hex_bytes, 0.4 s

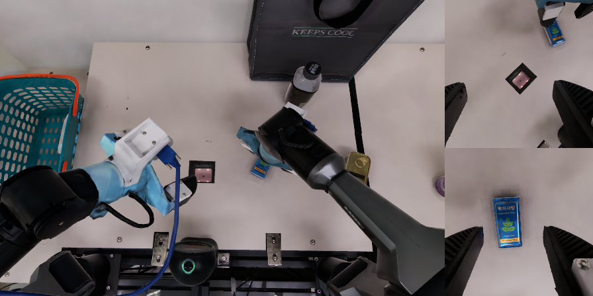R 111 619 152, 9 99 8, 85 -4 -52, 66. L -104 494 115, 39 84 38, 69 0 -72, 92. Camera 840, -1 96 28, 100 1 0

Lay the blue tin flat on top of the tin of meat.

8097FA7FD8008008005027F78018037F97FF7E5046
